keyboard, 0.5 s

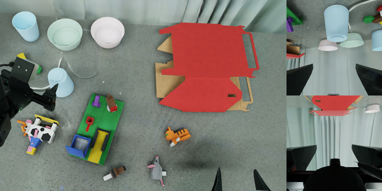R 271 619 82, 3 15 99, -100 1 3, 83. L -224 686 337, 33 54 77, -91 -2 41, 83. Camera 853, 8 91 40, 100 -8 0

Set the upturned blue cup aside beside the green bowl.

L> d1 f68 w23 k3 e3
